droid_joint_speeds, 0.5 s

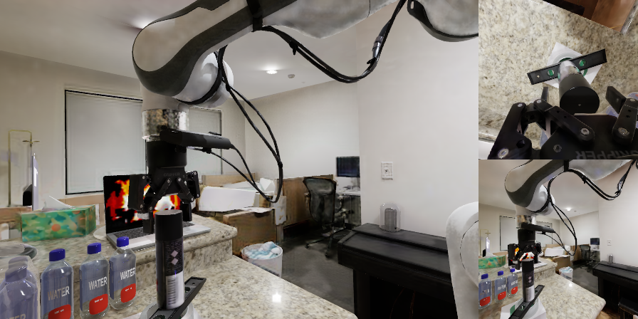R joints 15 -12 6 -123 2 110 9, 451 181 258, -3 -1 -100, -22 98 -1, 88. Camera 39 399 377, 71 -70 2, -70 -71 -2

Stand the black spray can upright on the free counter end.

[0.00, 0.00, 0.00, -0.02, 0.01, 0.02, -0.01, 0.00]
